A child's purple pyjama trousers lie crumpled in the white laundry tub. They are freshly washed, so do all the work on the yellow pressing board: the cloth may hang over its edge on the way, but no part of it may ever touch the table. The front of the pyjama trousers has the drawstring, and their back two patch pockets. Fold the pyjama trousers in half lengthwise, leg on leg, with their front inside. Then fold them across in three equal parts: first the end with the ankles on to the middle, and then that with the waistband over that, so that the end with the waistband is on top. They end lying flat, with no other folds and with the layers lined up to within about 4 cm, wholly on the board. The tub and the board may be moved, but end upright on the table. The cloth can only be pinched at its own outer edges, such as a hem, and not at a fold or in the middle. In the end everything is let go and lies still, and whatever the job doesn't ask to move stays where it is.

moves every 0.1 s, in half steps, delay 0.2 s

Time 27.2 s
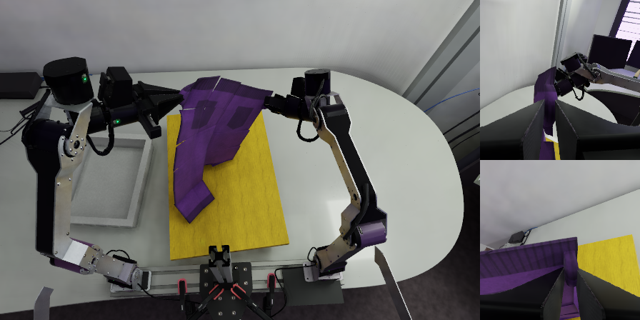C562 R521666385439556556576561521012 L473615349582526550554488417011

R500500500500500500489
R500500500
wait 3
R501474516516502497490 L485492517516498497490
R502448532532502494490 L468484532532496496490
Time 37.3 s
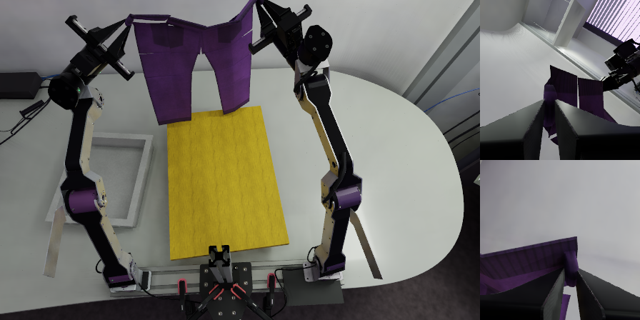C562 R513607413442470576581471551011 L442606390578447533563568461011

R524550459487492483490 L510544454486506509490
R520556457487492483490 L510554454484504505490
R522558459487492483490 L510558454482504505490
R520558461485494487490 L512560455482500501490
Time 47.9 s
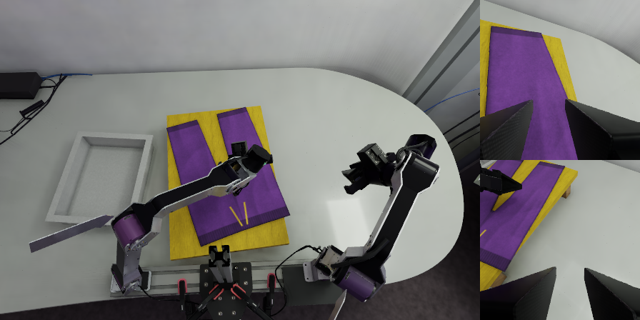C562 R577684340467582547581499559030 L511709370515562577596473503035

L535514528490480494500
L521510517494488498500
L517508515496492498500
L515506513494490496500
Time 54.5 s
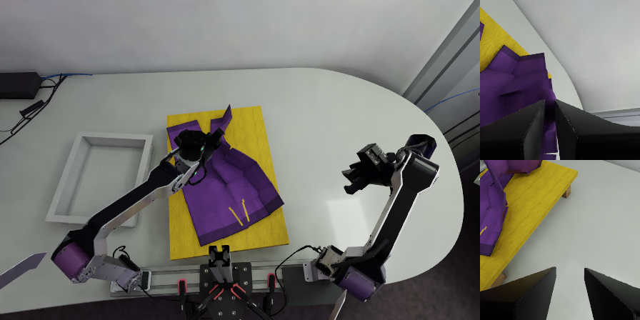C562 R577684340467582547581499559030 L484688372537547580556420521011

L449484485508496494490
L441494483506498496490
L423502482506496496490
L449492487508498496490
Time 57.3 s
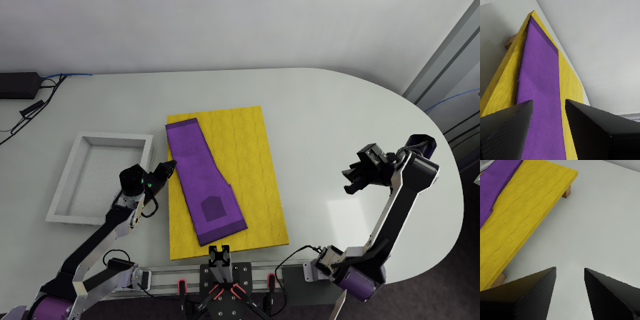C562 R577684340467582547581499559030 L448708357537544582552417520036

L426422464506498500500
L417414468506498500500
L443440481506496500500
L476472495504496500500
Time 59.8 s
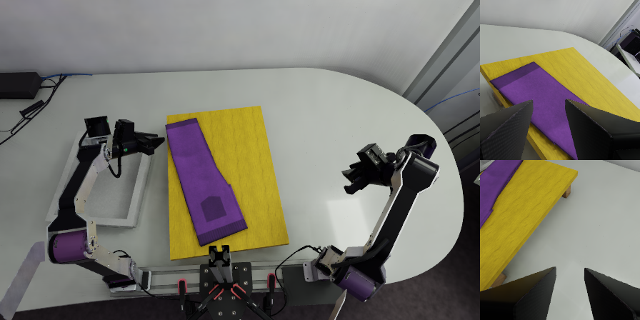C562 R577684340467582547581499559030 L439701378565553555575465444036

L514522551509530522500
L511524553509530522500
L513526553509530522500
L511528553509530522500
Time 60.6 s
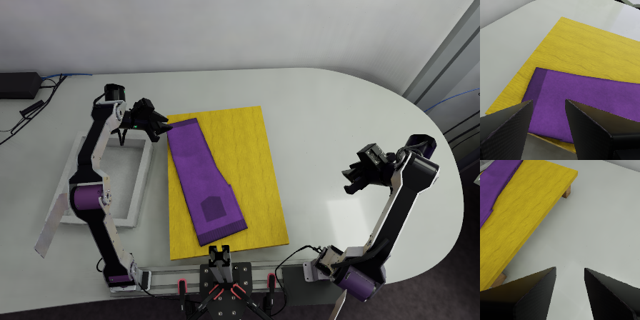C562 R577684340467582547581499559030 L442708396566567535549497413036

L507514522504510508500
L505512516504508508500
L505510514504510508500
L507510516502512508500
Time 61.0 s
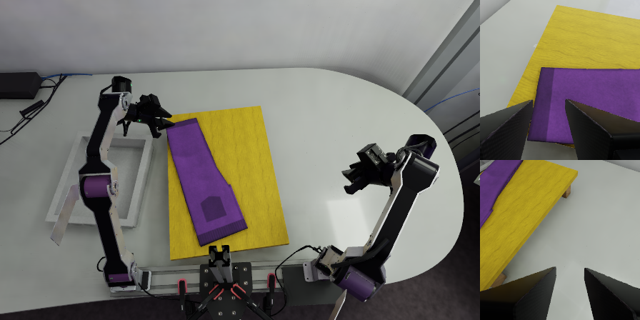C562 R577684340467582547581499559030 L443711401564571530539504408036

L507512516502510508500
L505514516504510508500
L507512514504510508500
L505510512502506506500
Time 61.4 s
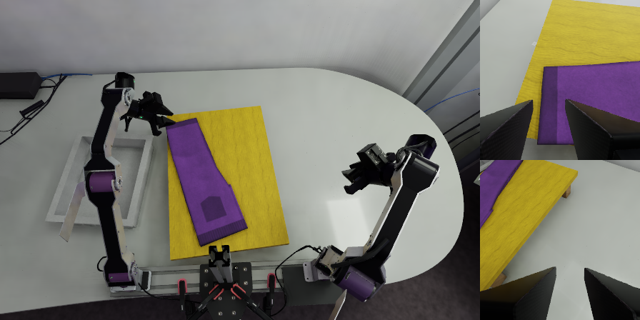C562 R577684340467582547581499559030 L444713404562573528532508406036

L504506506
L504504502
L502504500
L502504500
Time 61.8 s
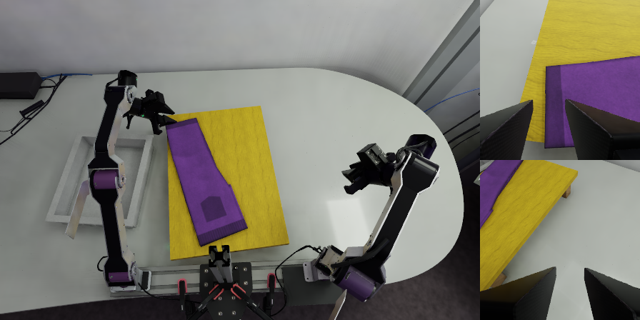C562 R577684340467582547581499559030 L444714405561575526529510405036

L502504500
L502504500
hold
hold
hold
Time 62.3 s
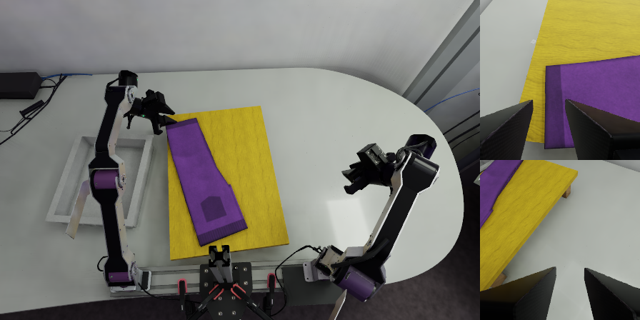C562 R577684340467582547581499559030 L444714405561575526528510405036

hold
L506516502492500498500
L512532507486500495500
L516544509486500495500
L512540507486500495500
L510524502490500496500
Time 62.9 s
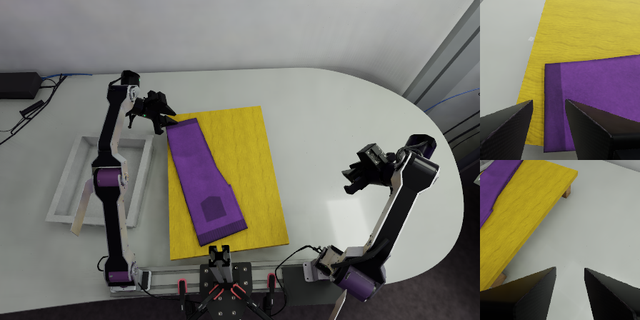C562 R577684340467582547581499559030 L445717406561576523528506404036

L508518506
L510516504
L510514502
L508510496500500500487
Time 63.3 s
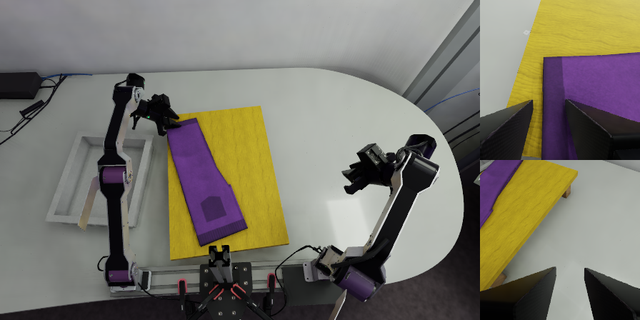C562 R577684340467582547581499559030 L447722407562576519528501404036

L507506488498500500487
L505506484498500500492
L503506488510498504491
L502504490520498507492
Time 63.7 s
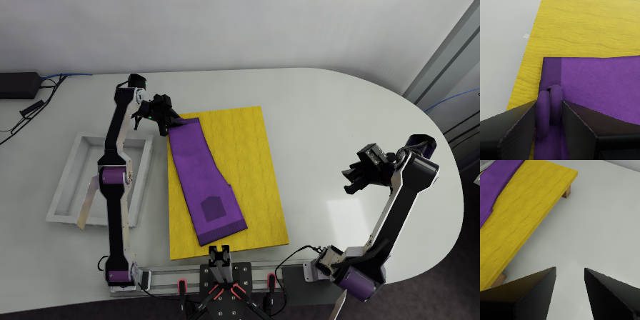C562 R577684340467582547581499559030 L448722407563575520527503404025

L502504490512500505478
L502506490500500502481
L500506496498500500489
L500506496498500500489
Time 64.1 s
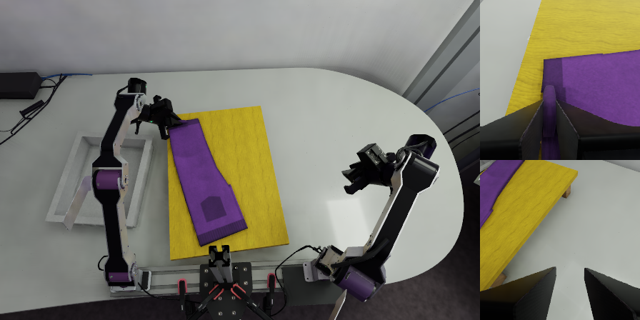C562 R577684340467582547581499559030 L448722406561575527528512405012

L500504496498500500489
L500504496
L500504496
L500504496
L500504498
L500500500
hold
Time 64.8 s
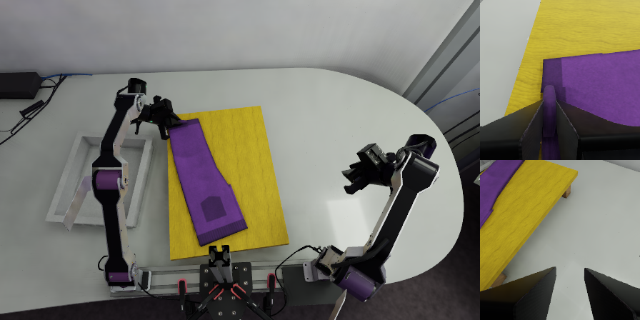C562 R577684340467582547581499559030 L448722406561575527528512405012

hold
hold
hold
hold
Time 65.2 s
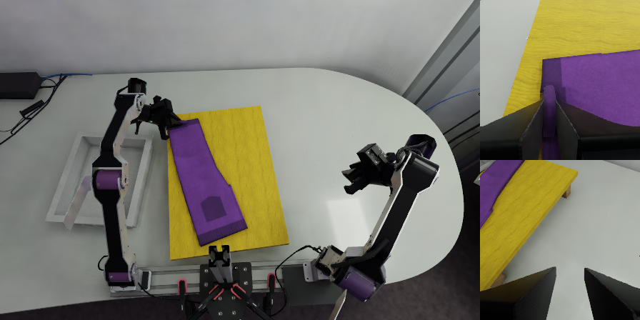C562 R577684340467582547581499559030 L448722406561575526528511405012

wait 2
L502476498518498505490
L504450494534498510490
L507432484539498514490
L509414482541498512490
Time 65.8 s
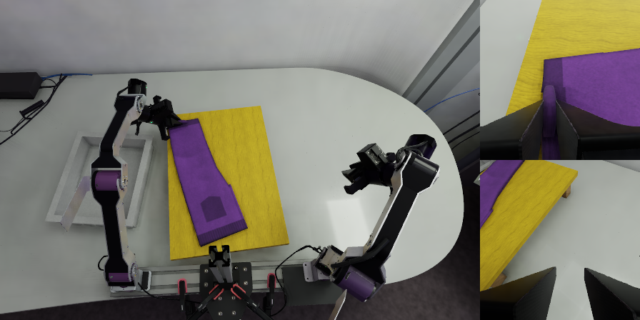C562 R577684340467582547581499559030 L449722406559574531528517406012

L509416478544498510490
L511422475544498510490
L512430469542498510490
L514430465544500510490
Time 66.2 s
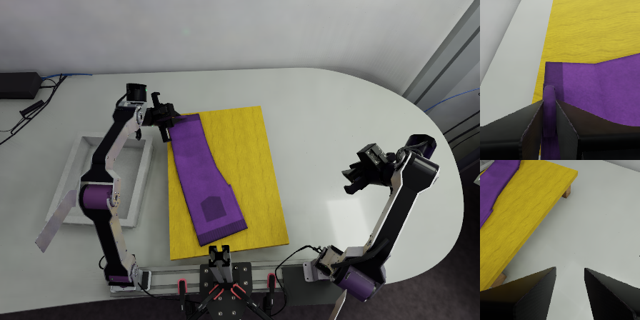C562 R577684340467582547581499559030 L450710403552569551526544414012

L514432461543500512490
L516436457543500512490
L523432443544500510490
L525432431542498510490
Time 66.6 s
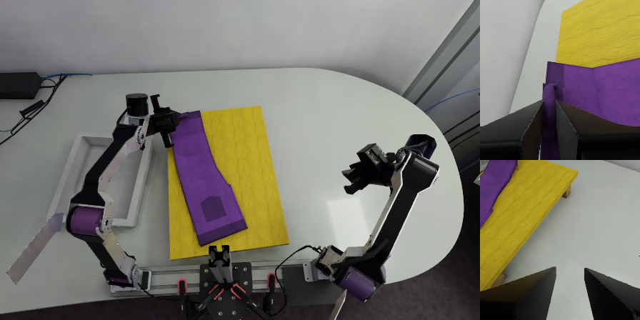C562 R577684340467582547581499559030 L453700398546557569523567429012

L528438425528500505490
L528446425514500501490
L526452429508498500490
L518462453
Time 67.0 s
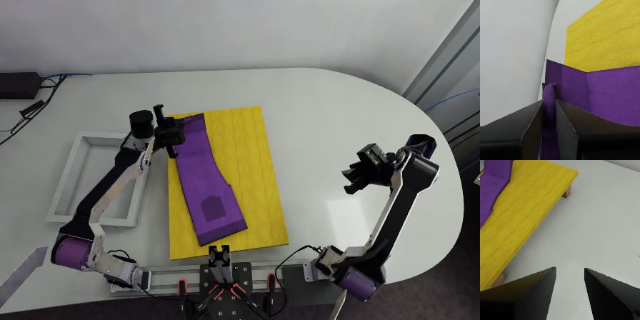C562 R577684340467582547581499559030 L458692386541545579519581445012

L518474451
L521482439
L530484423502500498490
L519480449
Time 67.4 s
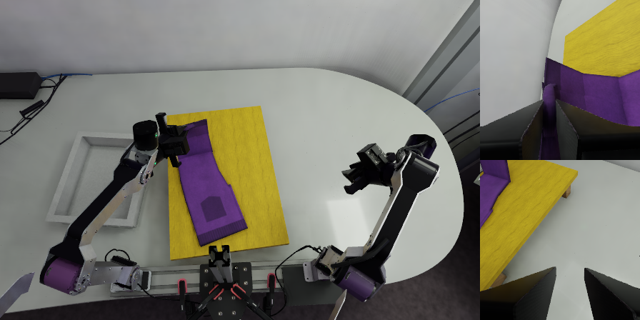C562 R577684340467582547581499559030 L462688376540544580518582446012

L517490449
L519502441
L528508427502500498490
L518500451
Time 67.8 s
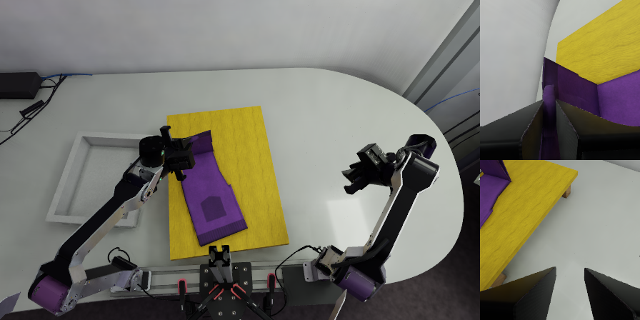C562 R577684340467582547581499559030 L466688365539544581519582446012

L516508455
L517522449
L523532437
L514518459
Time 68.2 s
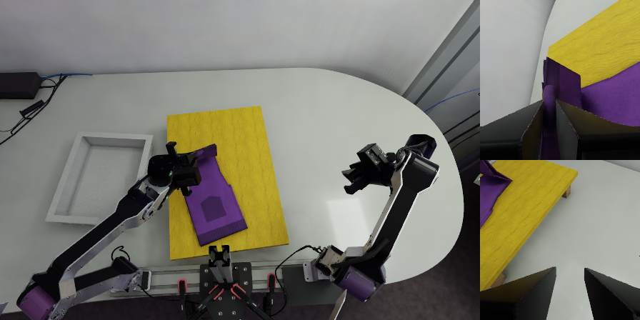C562 R577684340467582547581499559030 L470692355538544581519582446012

L512526467
L510540466504498496490
L514556457
L508540468
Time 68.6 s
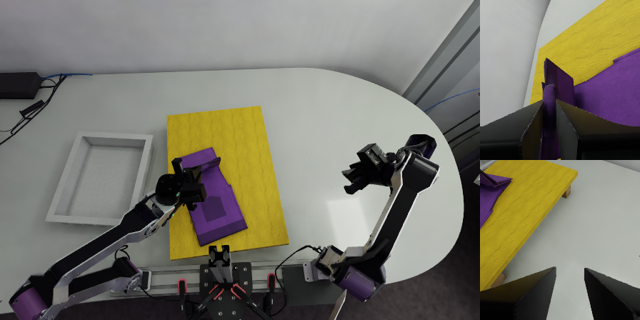C562 R577684340467582547581499559030 L473699347539544581520582447012

L505534482500502498514
L502538492502500496508
L502526496502500498522
L498518496498500502515
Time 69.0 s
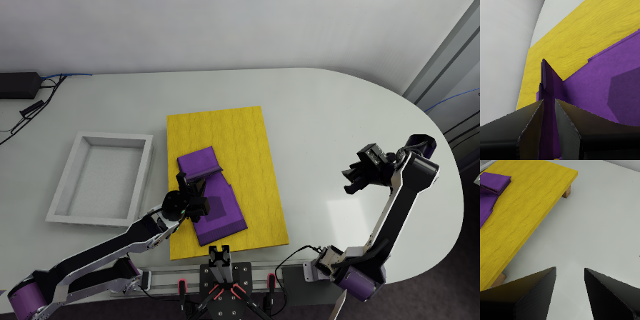C562 R577684340467582547581499559030 L475707342539542582520583447017

L500498500500500498509
L500492500
L500492500
L502492502
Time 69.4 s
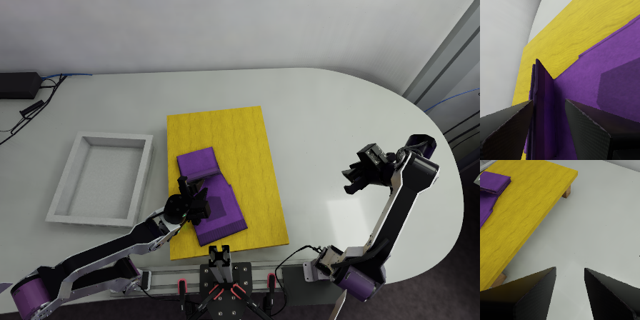C562 R577684340467582547581499559030 L474711341539544581519582446035

L502494502
L500496500
L496490490
L493482482
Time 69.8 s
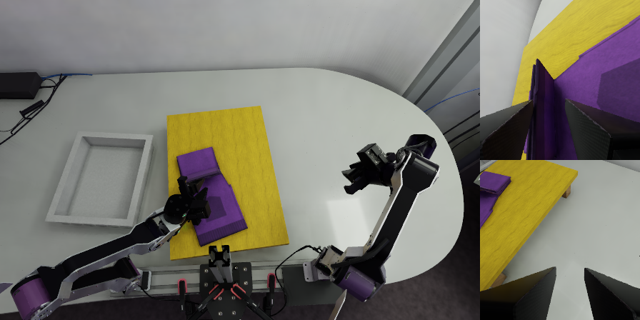C562 R577684340467582547581499559030 L474711341539544581519582446035

L488470465
L484458453
L468442450
L454430456
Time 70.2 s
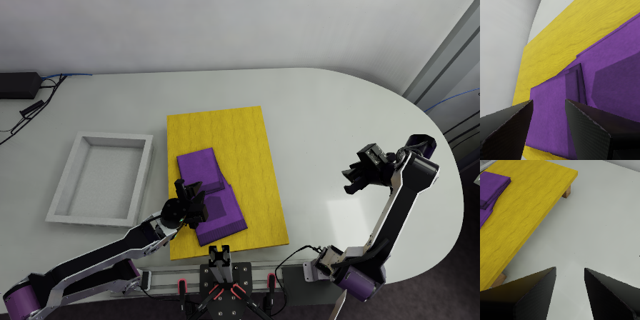C562 R577684340467582547581499559030 L472709337538545581519582446035

L432420463504500496500
L420412464504500494500
L445436479504500494500
L478464493506498494500
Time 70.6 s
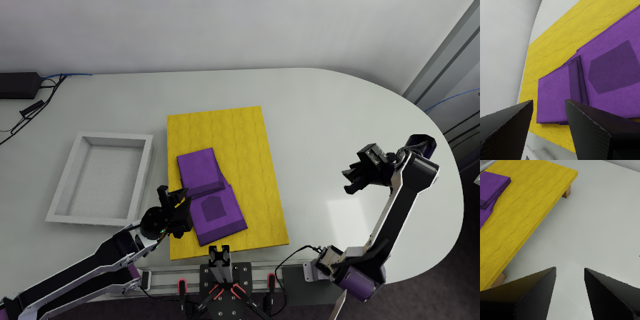C562 R577684340467582547581499559030 L462698328538546580518581445035

L498492500
hold
hold
hold
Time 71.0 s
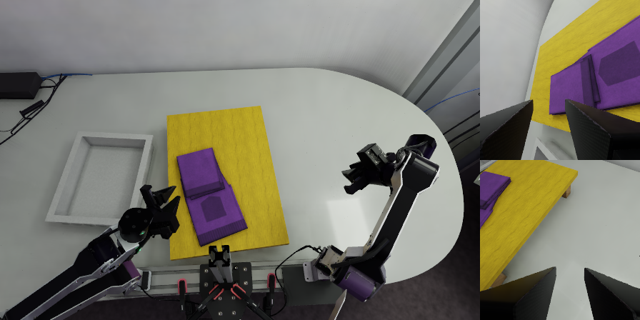C562 R577684340467582547581499559030 L458691327539542582521582447035

hold
L515512489486502491500
L529520475475504481500
L540526468469506478500
L540526468469506478500
L540526470467508480500
L540526470467506480500
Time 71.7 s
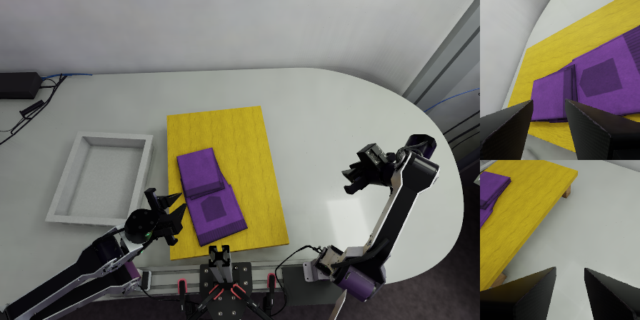C562 R577684340467582547581499559030 L463695322546550573530569434035

L537526472469504478500
L538526470469506478500
L537528472469506478500
L535534472469506478500
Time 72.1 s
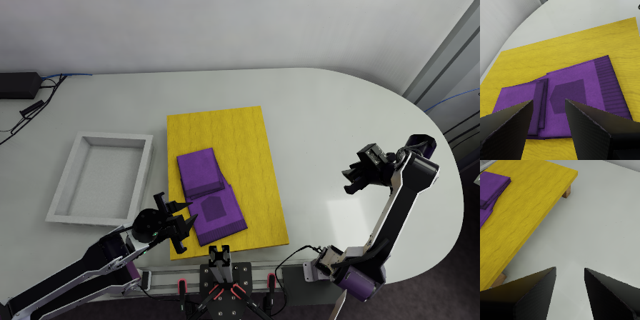C562 R577684340467582547581499559030 L471699316558556559537547420035

L533536472469506478500
L533536472467504480500
L519524485481502489500
L517524487484504491500
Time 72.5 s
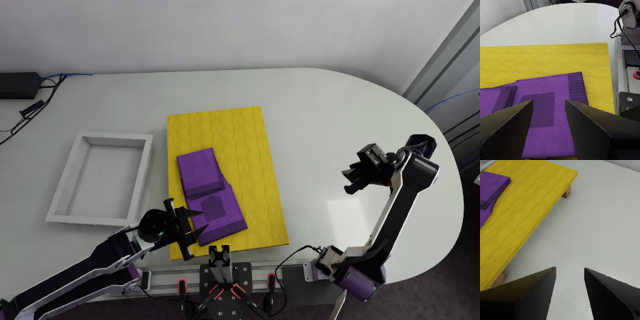C562 R577684340467582547581499559030 L478704310570556544539522411035

L519522485481504485500
L517526487481502487500
L508520492488500493500
L508516492490500496500
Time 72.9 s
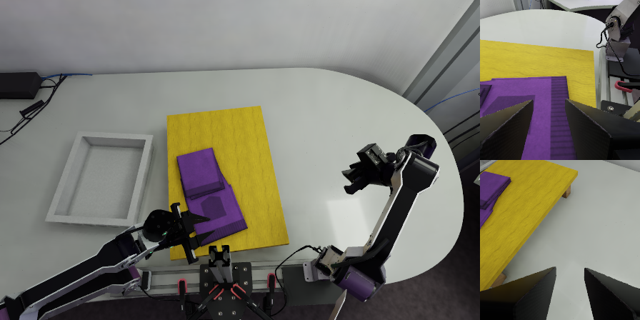C562 R577684340467582547581499559030 L482708307576555535538506408035

L510512491488502493500
L510514491488502493500
L508514492490502494500
L508514492490502494500
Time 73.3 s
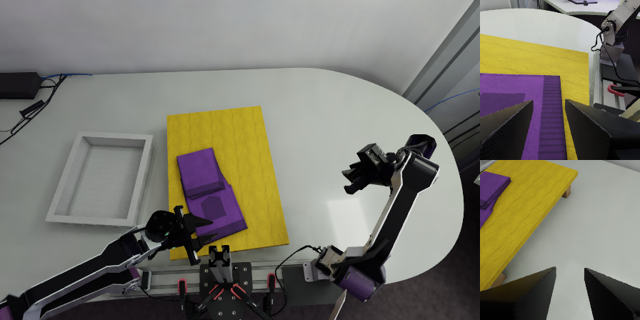C562 R577684340467582547581499559030 L484711305579553531538498407035

L508514494488500493500
L506512494492500496500
L502508498
hold
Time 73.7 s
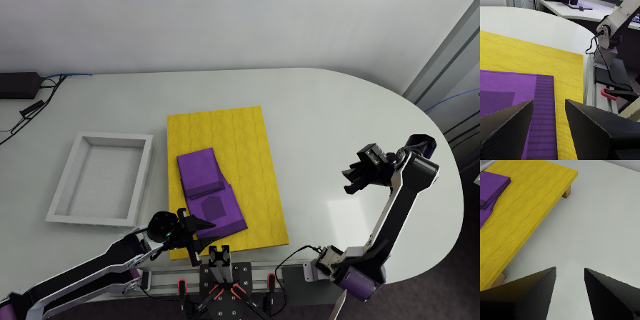C562 R577684340467582547581499559030 L486713304582551527537490407035

hold
hold
L510516500504502502500
L514528501508500504500
L512538499510500506500
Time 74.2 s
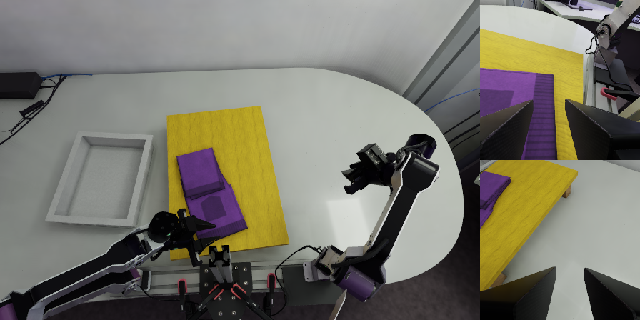C562 R577684340467582547581499559030 L486713304582551527536490407035

L510534498508502506500
L506528500506500506500
L506522500506500504500
L504516498
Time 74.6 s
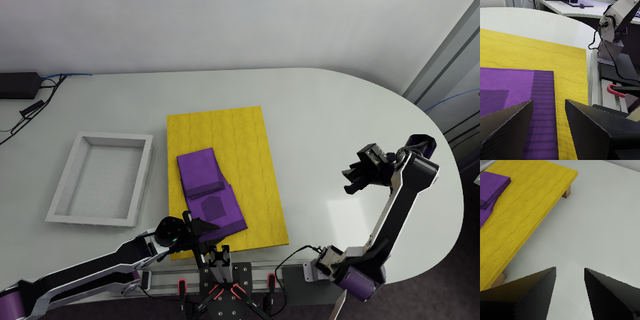C562 R577684340467582547581499559030 L489719304581551529537495407035

L504516500
L506514502
L506514502
L502510500502500502487
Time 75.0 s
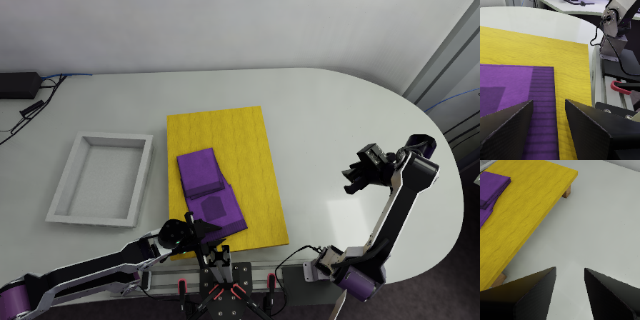C562 R577684340467582547581499559030 L490721304581551530536497407035

L498508500500500504487
L498508498500500504493
L498508498
L498506500
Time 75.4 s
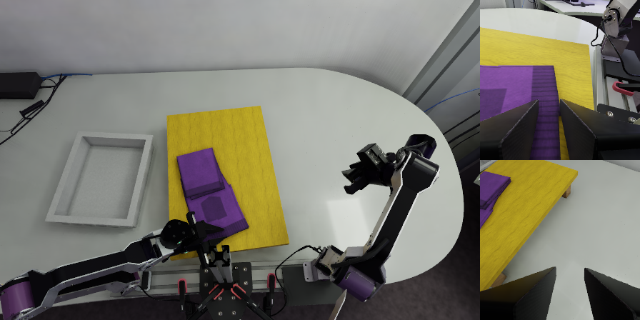C562 R577684340467582547581499559030 L491722305581550531536498407024

L496506500
L496504500488500497492
L498504498476500493492
L496504502482498497479
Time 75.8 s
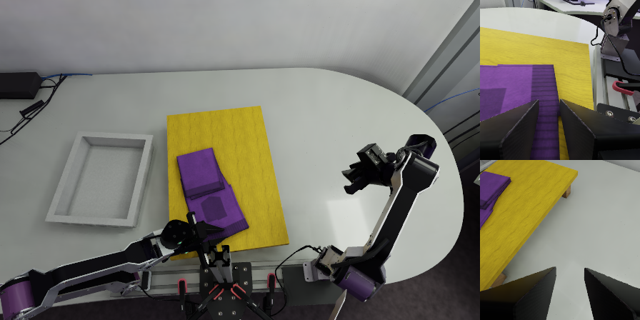C562 R577684340467582547581499559030 L491722304581550530536498407022

L496506504494498502483
L498506502498498502489
L498506502498498502489
L498504500498498502489
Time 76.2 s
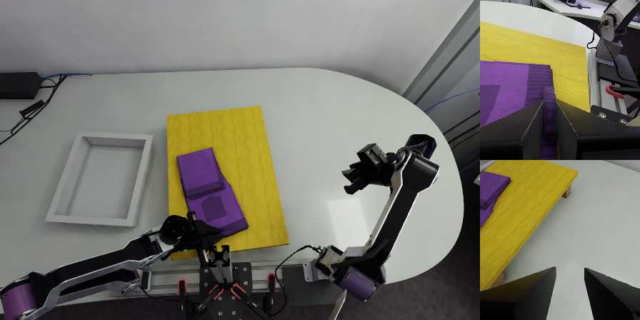C562 R577684340467582547581499559030 L491722304583550525535489407012

L496504500
L496504502
L496504500
L496504500
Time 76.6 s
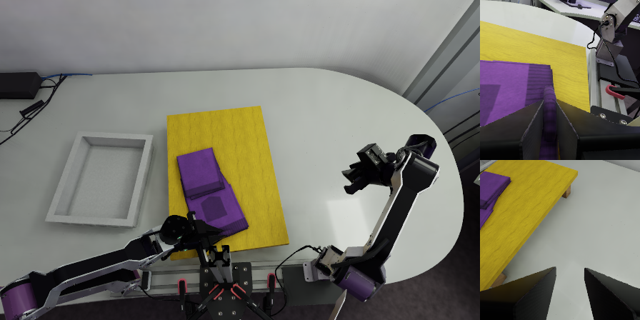C562 R577684340467582547581499559030 L491722304583551525535489407012

L498504500
L498504500
L498504500
L498504500
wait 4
L498464506484500493490
L497426512469500488490
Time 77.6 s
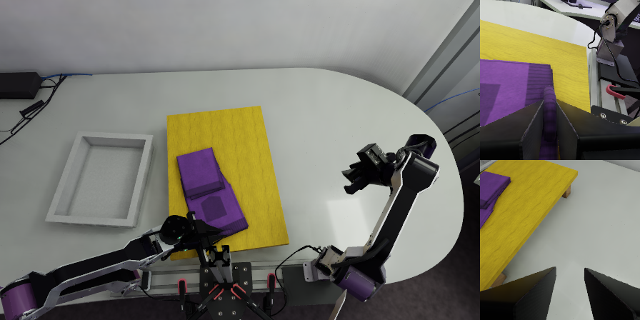C562 R577684340467582547581499559030 L491722304582551525536489407012

L499398524465500482490
L506380534471500475490
L506380544473500473490
L502392546471500475490
